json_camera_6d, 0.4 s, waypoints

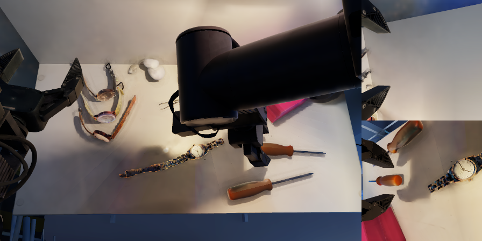R 185 57 701, 47 35 81, 6 -93 37, 59. L -241 -126 586, 15 -79 60, 99 17 -2, 103. Camera 703, 4 -36 -93
{"right": {"position": [0.185, 0.057, 0.701], "rotation": [-0.880, 0.122, 0.460, 0.062, -0.929, 0.365], "gripper": 0.059}, "left": {"position": [-0.241, -0.126, 0.586], "rotation": [0.089, -0.595, -0.799, 0.985, 0.171, -0.018], "gripper": 0.103}}

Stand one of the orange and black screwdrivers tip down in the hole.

{"right": {"position": [0.195, 0.065, 0.718], "rotation": [-0.880, 0.125, 0.458, 0.060, -0.928, 0.368], "gripper": 0.058}, "left": {"position": [-0.241, -0.126, 0.586], "rotation": [0.089, -0.595, -0.799, 0.985, 0.171, -0.018], "gripper": 0.103}}
